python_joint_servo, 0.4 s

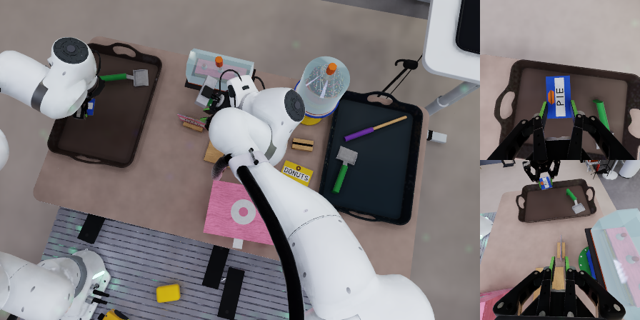R joints 50 19 -13 -105 57 140 -84, 539 96 139, 6 64 -76, 99 -11 -1, 26. L joints -8 1 8 -128 23 124 -113, 506 487 87, -6 34 -94, 98 18 0, 54. Camera 232 -73 1048, 21 5 -98, 22 -98 0
right.servo_j([0.877, 0.333, -0.226, -1.827, 0.989, 2.448, -1.466])
right.gripper.move(0.026)
left.servo_j([-0.144, 0.022, 0.143, -2.242, 0.407, 2.172, -1.967])
left.gripper.move(0.054)

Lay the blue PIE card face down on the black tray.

left.servo_j([-0.148, 0.002, 0.143, -2.234, 0.396, 2.143, -1.954])
left.gripper.move(0.014)
